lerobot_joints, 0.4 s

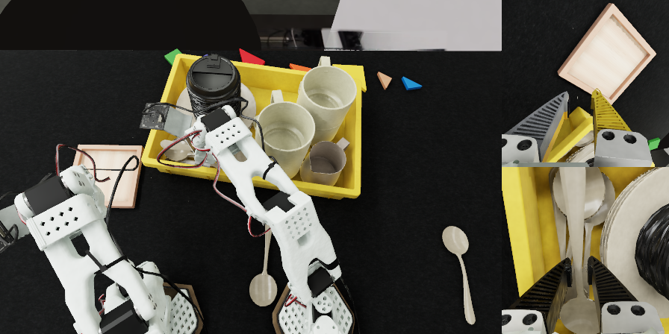R joints -36 41 -42 74 -41, 259 59 66, 26 18 -95, 96 -17 23, 6. L joints -38 -39 24 85 7, 146 212 134, 30 19 -93, 74 56 36, 14. Camera -14 -1 559, 42 -3 -91, -1 -100 3
{"right_j1.pos": -36.0, "right_j2.pos": 40.6, "right_j3.pos": -42.0, "right_j4.pos": 73.9, "right_j5.pos": -40.8, "right_grip.pos": 6, "left_j1.pos": -38.5, "left_j2.pos": -38.8, "left_j3.pos": 23.7, "left_j4.pos": 84.9, "left_j5.pos": 6.9, "left_grip.pos": 13}

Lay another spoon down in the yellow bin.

{"right_j1.pos": -35.8, "right_j2.pos": 40.9, "right_j3.pos": -41.3, "right_j4.pos": 73.1, "right_j5.pos": -40.6, "right_grip.pos": 19, "left_j1.pos": -38.5, "left_j2.pos": -38.8, "left_j3.pos": 23.7, "left_j4.pos": 84.9, "left_j5.pos": 6.9, "left_grip.pos": 12}
